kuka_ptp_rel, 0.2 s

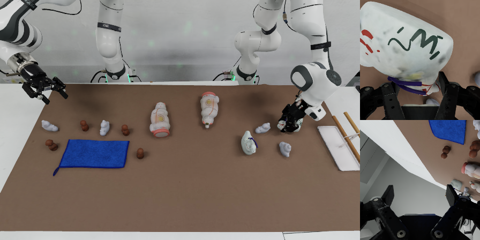R joints -76 -22 33 -140 76 94 24, 481 -510 261, 58 69 -45, -80 34 -50, 84. L joints -9 -3 16 -142 -11 136 -59, 445 506 26, -3 -16 -99, 99 -15 -1, 63. Camera 1036 -40 875, -59 2 -80, 1 100 2

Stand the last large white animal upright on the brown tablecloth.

R: GRIP(84.8)
L: PTP_REL {A1 -0.02, A2 0.57, A3 0.01, A4 -0.24, A5 -0.73, A6 0.73, A7 0.77}
L: GRIP(22.3)
